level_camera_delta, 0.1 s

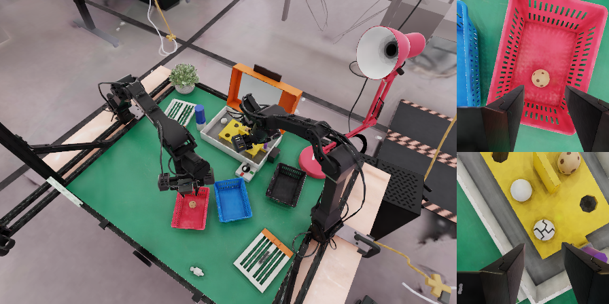R 94 827 589, -13 95 27, 91 0 42, 34. L -130 821 378, 5 95 -31, -99 1 -14, 37. Camera 914, 0 83 55, 100 0 0

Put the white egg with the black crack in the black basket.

R501501503500500500501 L500500500500500500501
